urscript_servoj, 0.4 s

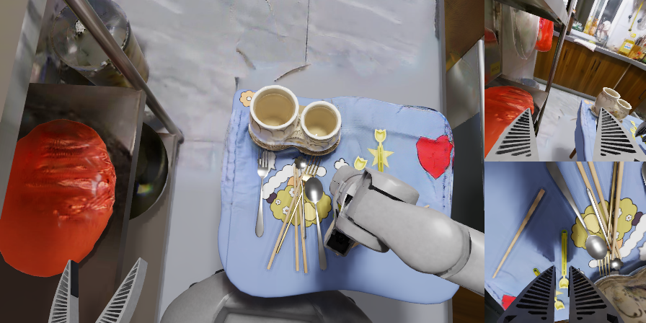R joints 25 -44 -104 -106 -32 -5 70, 519 -149 45, 25 -10 -96, 40 91 1, 23. L joints 126 -17 -9 -163 -16 23 -14, 333 257 230, 92 -1 -38, 11 -95 30, 119. Camera 374 3 857, 22 9 -97, 9 -99 -7
servoj([0.4429, -0.7751, -1.8125, -1.8456, -0.5665, -0.0881, 1.2260]) # right
rq_move(206) # right
servoj([2.2042, -0.2940, -0.1616, -2.8528, -0.2877, 0.4054, -0.2434]) # left
rq_move(2) # left

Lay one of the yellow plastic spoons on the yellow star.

servoj([0.5033, -0.7450, -1.8879, -1.8160, -0.5121, -0.0814, 1.1821]) # right
rq_move(205) # right
